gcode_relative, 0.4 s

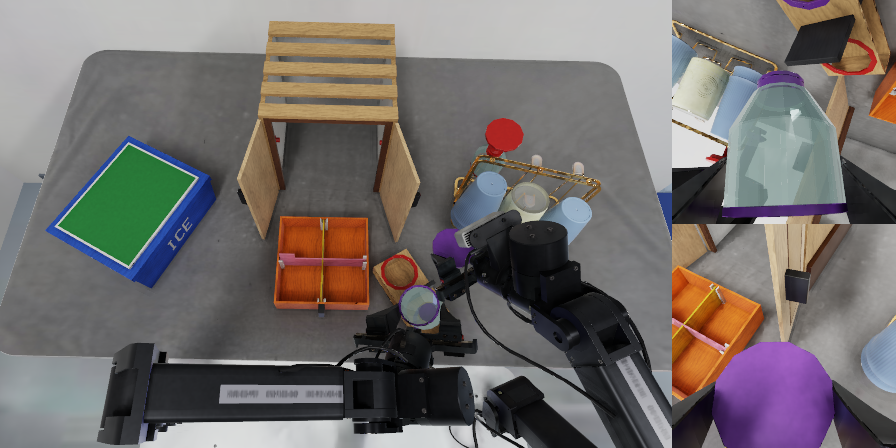R 239 -187 220, 59 37 -72, 50 -87 -4, 66. L 148 -133 200, 74 -33 -58, 10 92 -39, 63. Camera 1 1 855, 40 0 -92, 2 -100 1

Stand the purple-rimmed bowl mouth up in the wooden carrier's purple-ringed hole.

T1 G91 G1 X-0.9 Y-0.9 Z1.1 A0.4 B-0.1 C-0.3 S40.4
T2 G91 G1 X7.7 Y-28.5 Z-35.0 A10.8 B-0.2 C-5.2 S39.8
